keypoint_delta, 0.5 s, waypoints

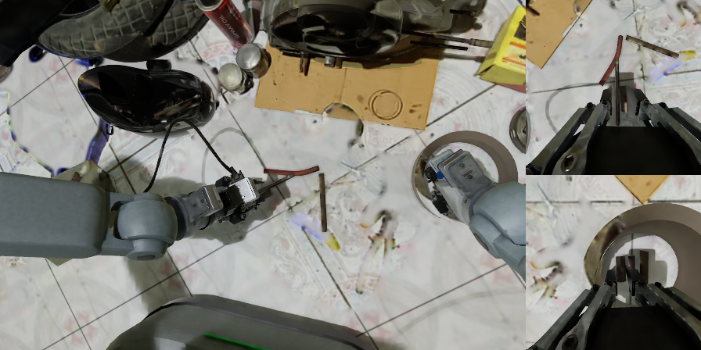R 154 846 6, -11 98 16, 82 0 57, 17. L -201 815 -6, 41 89 19, 42 0 -91, 27. Camera 864, -24 97 3, 97 24 0

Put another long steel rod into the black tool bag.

R500494498486499491511500509 L514531509497501504501501496
